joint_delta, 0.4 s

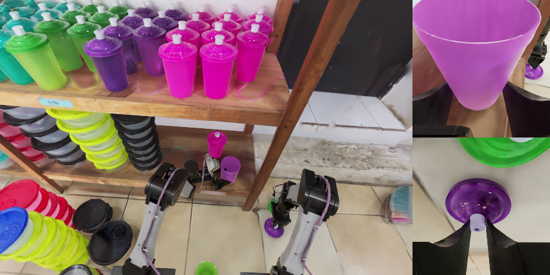R joints -21 135 59 -16 0 -15, 261 -337 -156, -3 1 -100, -10 -99 -1, 21. L joints -20 139 61 76 55 0, 421 -73 32, 26 -97 -1, -97 -26 3, 69. Camera -55 33 849, 66 0 -75, 4 -100 3

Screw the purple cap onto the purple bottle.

R500500500501500500479 L500500500500500500512
